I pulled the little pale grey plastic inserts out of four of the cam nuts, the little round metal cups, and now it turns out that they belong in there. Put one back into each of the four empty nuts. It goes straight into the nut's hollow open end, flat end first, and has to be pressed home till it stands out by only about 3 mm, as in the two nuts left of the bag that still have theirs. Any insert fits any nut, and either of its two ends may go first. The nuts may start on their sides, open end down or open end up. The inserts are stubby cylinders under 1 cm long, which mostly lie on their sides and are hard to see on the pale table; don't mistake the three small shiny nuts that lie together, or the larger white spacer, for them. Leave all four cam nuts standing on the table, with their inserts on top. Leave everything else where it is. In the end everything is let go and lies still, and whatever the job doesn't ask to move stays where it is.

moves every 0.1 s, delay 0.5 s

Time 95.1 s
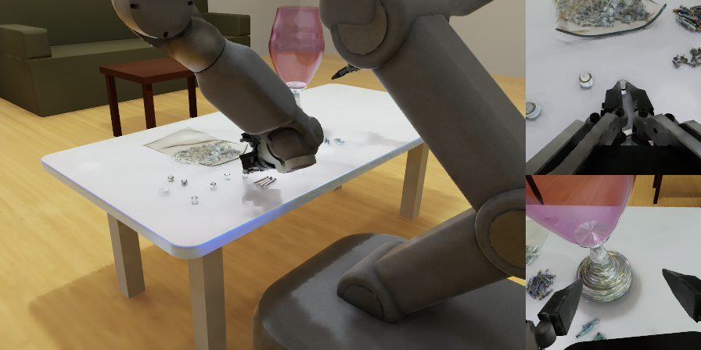C524 R557569593429557542549498587089e673476517 L490612506464555575590501543008e463507410

L499495503
L500498502
hold
hold
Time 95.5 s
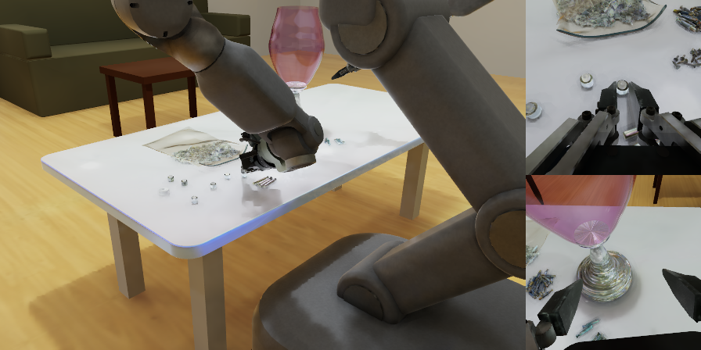C524 R557569593429557542549498587089e673476517 L489611506463555575590501543015e463507410

hold
L500500501501500500486
L499500501501500500486
L500501500500500500492
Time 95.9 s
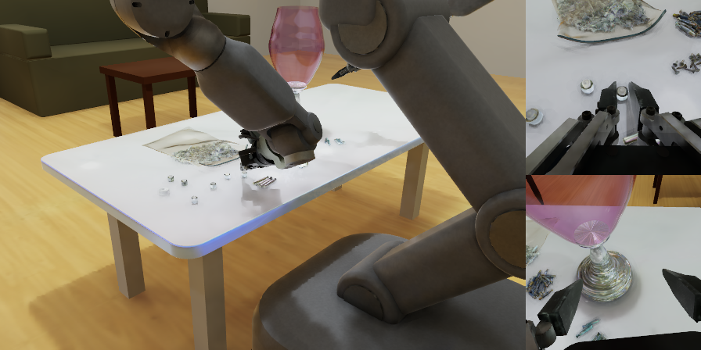C524 R557569593429557542549498587089e673476517 L489610507463555575590501543015e464507408

L500502501
L500503501
L500504500e506503495
L500503500e507503494
L499504498
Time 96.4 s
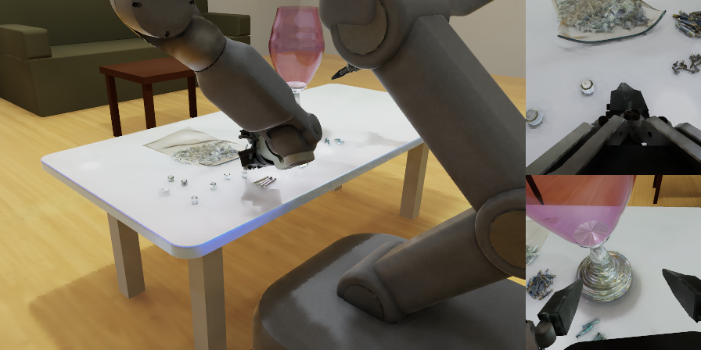C524 R557569593429557542549498587089e673476517 L489610507463555575590501543000e464507408

L498503499
L499502499
L500502499
hold
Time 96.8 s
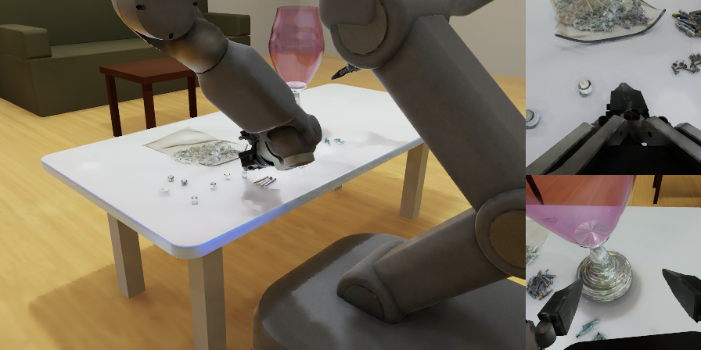C524 R557569593429557542549498587089e673476517 L489611508464555575590500543000e465507407

L499497499
L499492499
L499493500
L501495503e503500496
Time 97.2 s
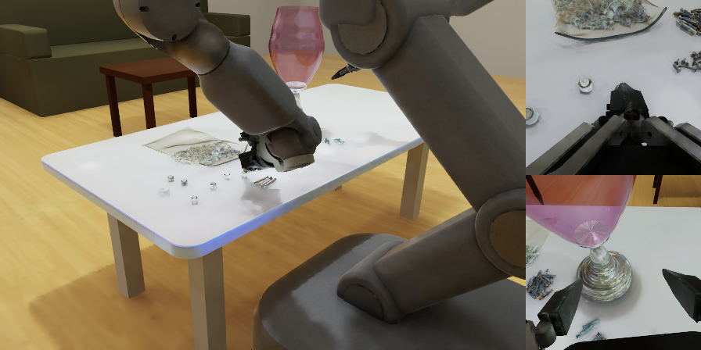C524 R557569593429557542549498587089e673476517 L489611508464555575590501543000e466508406

L500497502e504501496
hold
hold
hold
hold
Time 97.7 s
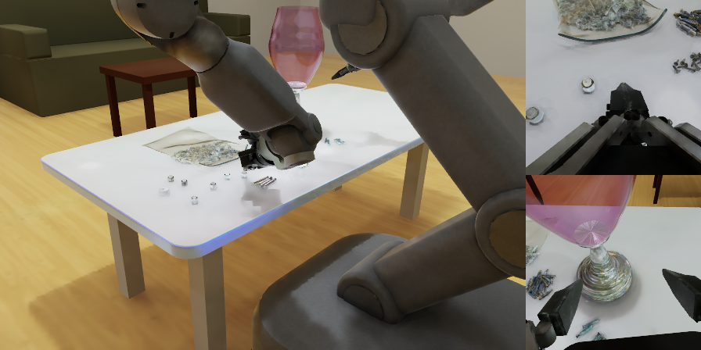C524 R557569593429557542549498587089e673476517 L489610507463555575590501543000e466507405

L500496501500500500526
L500493500500500500526
L502483490498500499522
L504475479496500498508
L508471469495500497500
L511470465496500497500
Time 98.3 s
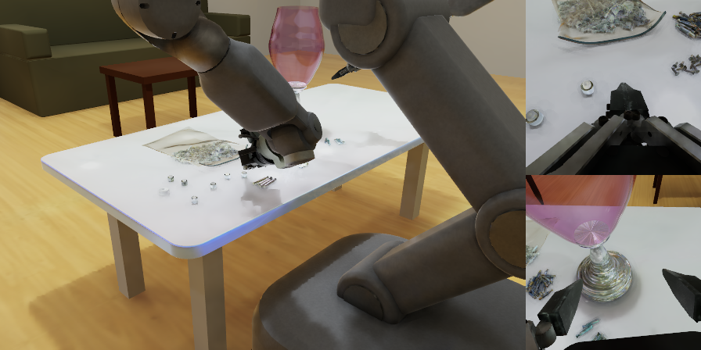C524 R557569593429557542549498587089e673476517 L489609507463555575590501543002e466506404

L511479470496500497500e499478475
L510488477495500497500e501484481
L504493491498499498500
L501497498
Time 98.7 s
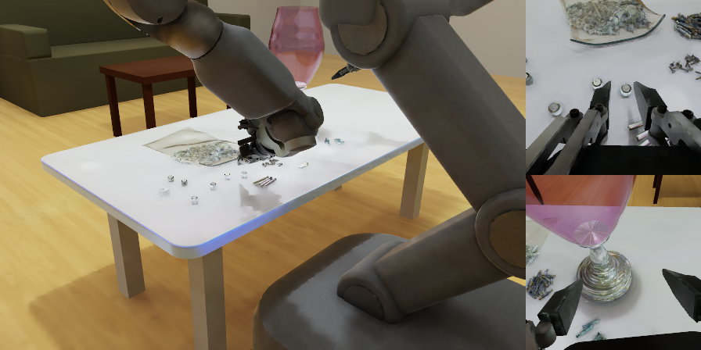C524 R557569593429557542549498587089e673476517 L489603501464559572590502543026e463501399

hold
hold
hold
hold
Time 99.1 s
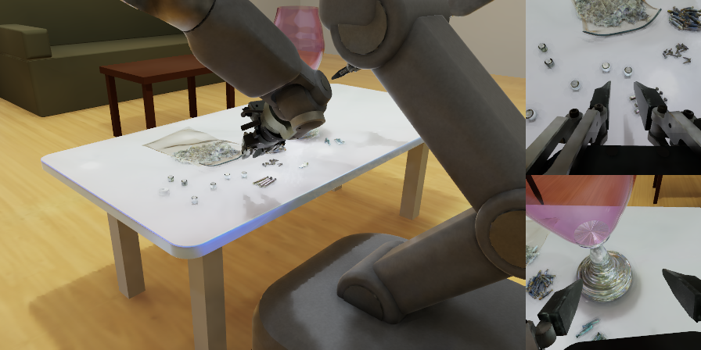C524 R557569593429557542549498587089e673476517 L493595490466564569590502543027e462493391

hold
hold
hold
hold
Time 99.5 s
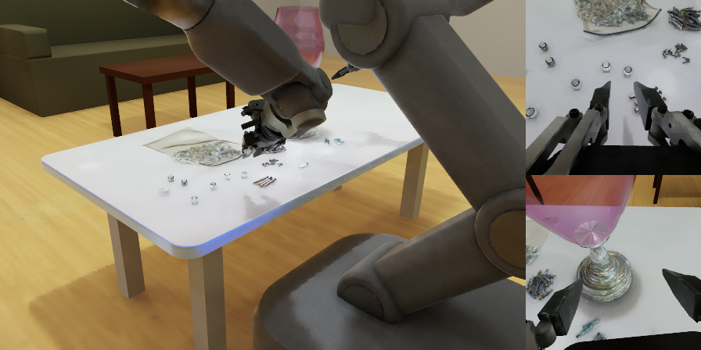C524 R557569593429557542549498587089e673476517 L493595489466565568590501544027e462492390

hold
hold
hold
hold
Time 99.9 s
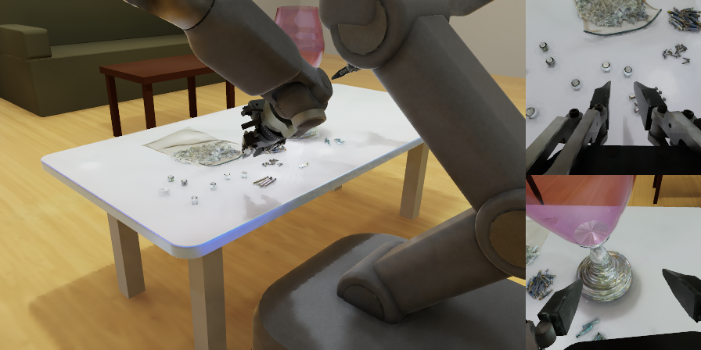C524 R557569593429557542549498587089e673476517 L493595489466565568590501544027e462492390

hold
hold
hold
hold
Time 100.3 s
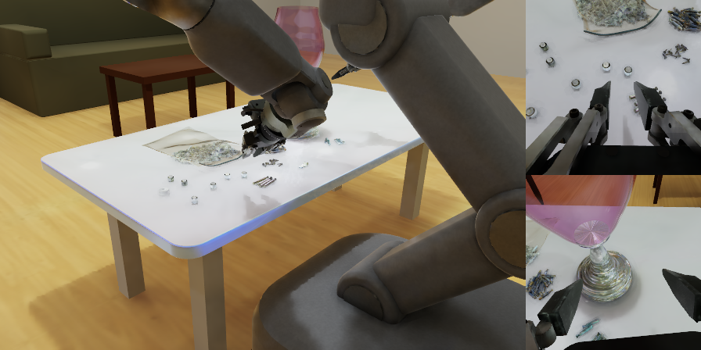C524 R557569593429557542549498587089e673476517 L493595489466565568590501544027e462492390

done
